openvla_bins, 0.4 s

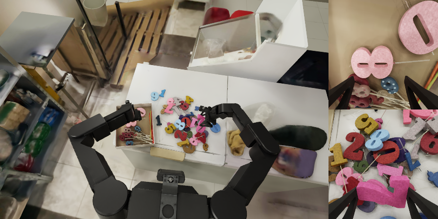R 234 67 1146, -58 36 73, 16 -82 54, 72. L -209 77 1194, 1 48 88, 97 -23 12, 81. Camera 1140, 1 -47 -89

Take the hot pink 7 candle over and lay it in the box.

81 117 107 115 72 200 170 187 107 97 110 208 80 182
